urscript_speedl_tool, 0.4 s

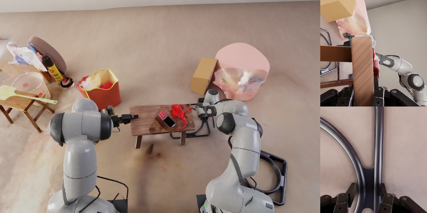R 366 1354 801, 1 100 -1, 100 -1 9, 46. L -155 1028 615, 97 1 23, 6 -97 -22, 29. Camera 1365, 0 83 56, 100 0 0

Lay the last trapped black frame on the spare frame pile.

speedl(in_tool([-0.001, -0.001, -0.010, 0.00, 0.00, 0.00]), a=5) # right
rq_move(237) # right
speedl(in_tool([0.000, 0.000, 0.000, 0.00, 0.00, 0.00]), a=5) # left
rq_move(255) # left
